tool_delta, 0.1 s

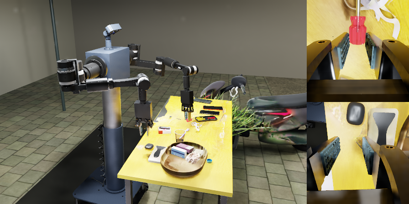R -51 722 1442, 3 99 12, 97 0 -26, 34. L 252 791 1819, 6 98 -17, 60 -17 -78, 24. Camera 863, 0 34 94, 100 0 0

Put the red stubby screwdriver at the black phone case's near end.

R500500500500500500501 L548455488513500498476
